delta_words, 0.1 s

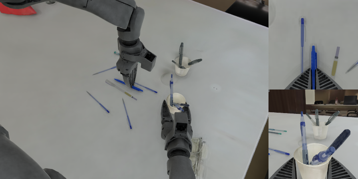R 154 795 513, 8 31 95, 100 0 -8, 67. L -13 808 621, 0 100 0, -47 0 -88, 6. Camera 825, 0 81 59, 100 0 0

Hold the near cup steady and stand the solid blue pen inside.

R close 1 L left 1 up 4 tipaway 0 close 6
